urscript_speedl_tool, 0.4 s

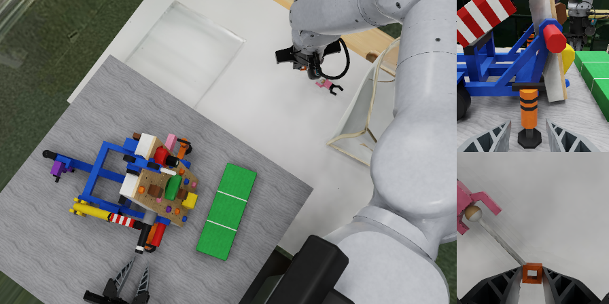R 175 1196 489, 1 100 0, -98 1 -18, 13. L -168 1062 31, 30 27 92, 95 0 -31, 26. Camera 1240, 0 97 23, 100 0 0

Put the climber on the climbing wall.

speedl(in_tool([0.003, 0.005, -0.035, 0.00, 0.00, 0.00]), a=5) # right
rq_move(255) # right
speedl(in_tool([0.000, 0.000, 0.000, 0.00, 0.00, 0.00]), a=5) # left
rq_move(170) # left
